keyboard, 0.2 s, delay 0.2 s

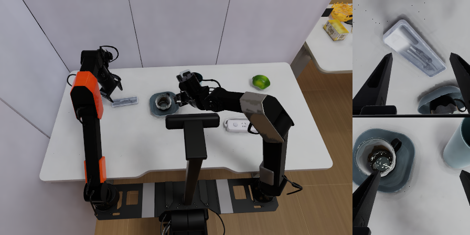R 23 705 543, -31 64 70, 91 0 41, 93. L -293 781 595, 12 99 10, 47 -14 87, 69. Camera 833, -1 86 51, 100 1 0

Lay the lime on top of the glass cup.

R> d28 r6 w7 q4 L> a2 r1 s2 k2 q4 l2 x1
